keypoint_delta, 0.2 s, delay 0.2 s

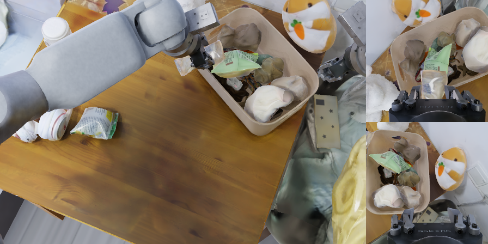R 309 864 456, -2 91 42, 80 -24 55, 64. L 62 961 526, 36 89 29, 30 18 -94, 43. Camera 1156, 0 94 35, 100 0 0

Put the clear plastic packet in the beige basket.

R500500500496501497504499502 L547490492505480553525498470
